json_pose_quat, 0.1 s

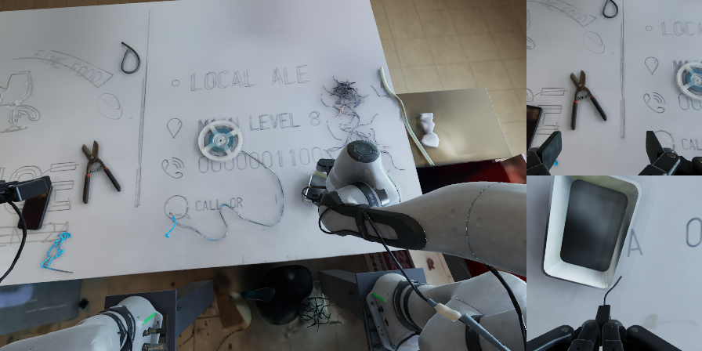R 296 -234 68, -19 2 -98, -16 -99 1, 3. L 354 479 405, 52 1 -86, 1 -100 0, 89. Camera 169 -7 930, 29 -2 -96, -8 -100 0
{"right": {"position": [0.296, -0.234, 0.068], "rotation": [0.004, -0.992, 0.080, 0.097], "gripper": 0.003}, "left": {"position": [0.354, 0.479, 0.405], "rotation": [0.002, -0.964, -0.006, -0.267], "gripper": 0.089}}

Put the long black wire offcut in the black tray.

{"right": {"position": [0.318, -0.232, 0.066], "rotation": [0.015, -0.983, 0.158, 0.097], "gripper": 0.000}}
